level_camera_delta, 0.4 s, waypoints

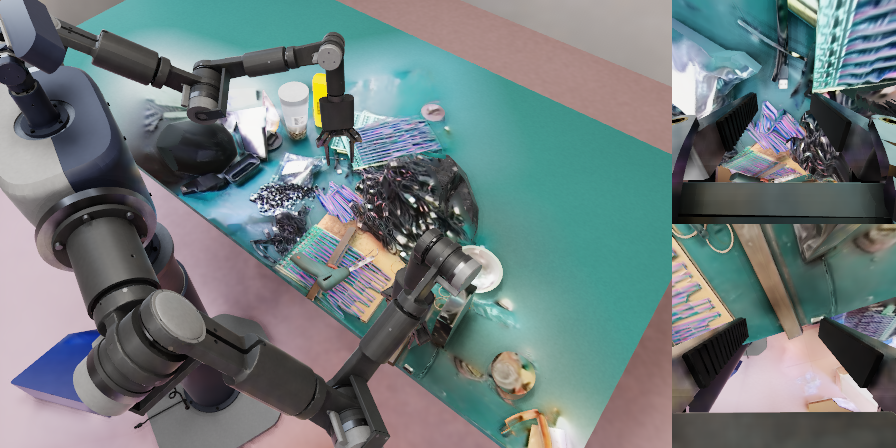R 134 1046 455, -5 100 -3, 52 0 -86, 75. L 2 1071 982, 4 97 -26, 99 -1 15, 60. Camera 1125, -1 82 58, 100 1 0

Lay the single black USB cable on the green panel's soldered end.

L500526501500499501486
